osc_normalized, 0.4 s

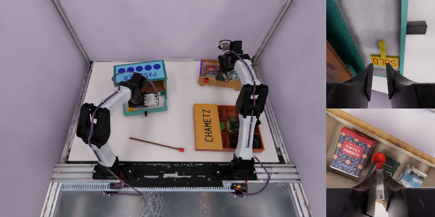R 597 -309 98, 62 11 -78, 27 -96 8, 13. L 363 214 81, 27 -9 -96, -96 -1 -27, 26. Camera -159 29 954, 49 3 -87, 1 -100 -2

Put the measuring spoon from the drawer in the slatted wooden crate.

[0.004, -0.001, -0.062, 0.008, 0.024, 0.008, 1.00, -0.004, 0.002, -0.007, 0.005, 0.008, -0.003, 0.43]
